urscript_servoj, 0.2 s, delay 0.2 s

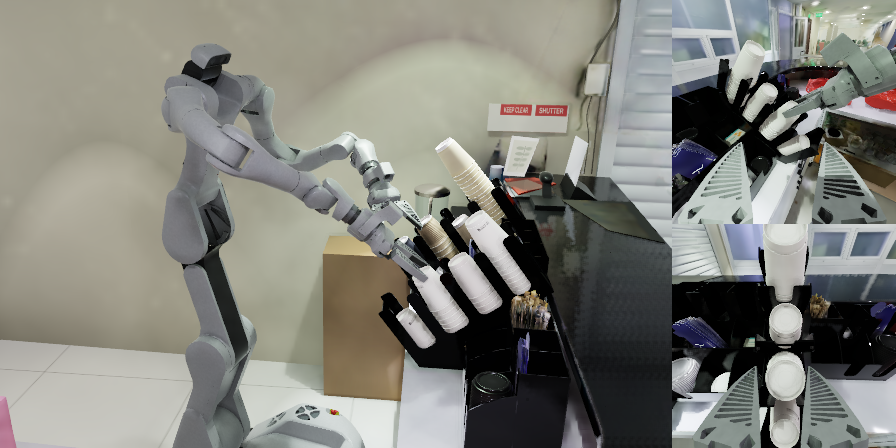R joints 15 -45 -120 -110 105 6 -46, 533 -62 272, 76 20 -62, 25 -97 -2, 74. L joints 75 30 -1 -126 -12 51 -43, 422 100 320, 60 -63 -50, -73 -69 -1, 119. Base. Camera 931 -1700 1018, -35 87 -34, 93 37 0
servoj([0.2668, -0.7809, -2.0954, -1.9164, 1.8408, 0.0991, -0.7952]) # right
rq_move(97) # right
servoj([1.3091, 0.5305, -0.0240, -2.2058, -0.2089, 0.8904, -0.7426]) # left
rq_move(3) # left
set_base([0.000, 0.000, 0.0000])

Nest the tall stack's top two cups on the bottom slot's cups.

servoj([0.3884, -0.8879, -2.0859, -2.0985, 1.8995, 0.0291, -0.8669]) # right
rq_move(0) # left
set_base([0.000, 0.000, 0.0002])
